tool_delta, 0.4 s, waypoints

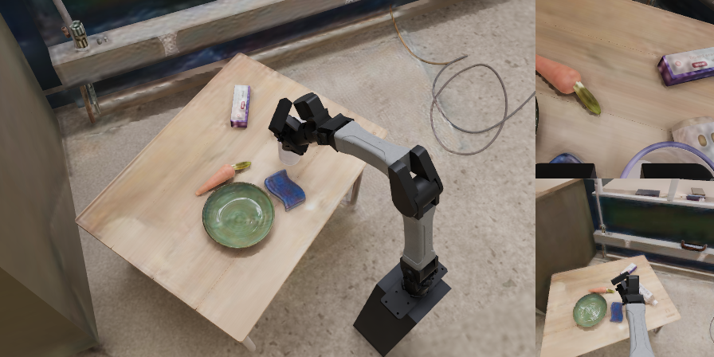R 53 1203 795, -63 70 32, 34 -12 93, 5. Camera 1311, 0 87 50, 100 0 0

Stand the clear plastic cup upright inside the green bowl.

R563473452493523493495
